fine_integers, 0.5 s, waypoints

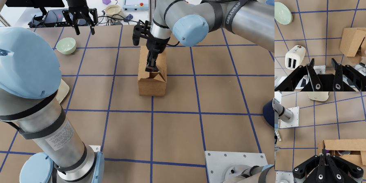R 418 19 236, -14 26 -96, 99 -3 -16, 0. L 555 300 323, -30 1 -95, -3 -100 0, 67. Camera 1 -2 775, 49 10 -87, 6 -100 -8
41779,1853,23645,-20626,-19665,-1058,27,55453,29965,32307,-30993,448,4830,6662

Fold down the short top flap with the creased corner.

38042,2394,23545,-20978,-20295,-2244,0,55477,29988,32299,-31011,317,4831,6636
